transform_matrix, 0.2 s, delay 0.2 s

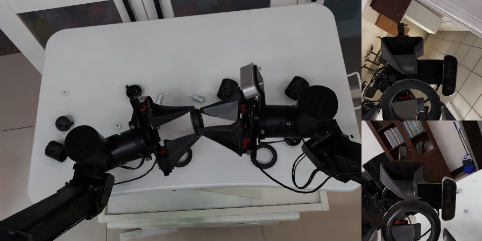R 298 72 176, 1 100 4, 86 2 -51, 59. L 294 97 175, 35 -93 6, 48 23 85, 54. Camera 0 11 849, 40 14 -90, 5 -99 -13
right matrix: 0.509 0.861 0.006 0.298 -0.040 0.017 0.999 0.072 0.860 -0.509 0.043 0.176; gripper: 0.059
left matrix: 0.803 0.482 0.352 0.294 0.271 0.231 -0.934 0.097 -0.531 0.845 0.055 0.175; gripper: 0.054

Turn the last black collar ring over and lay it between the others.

right matrix: 0.508 0.861 0.000 0.299 -0.038 0.023 0.999 0.073 0.861 -0.508 0.044 0.176; gripper: 0.049
left matrix: 0.802 0.482 0.352 0.294 0.271 0.231 -0.934 0.097 -0.532 0.845 0.055 0.176; gripper: 0.014
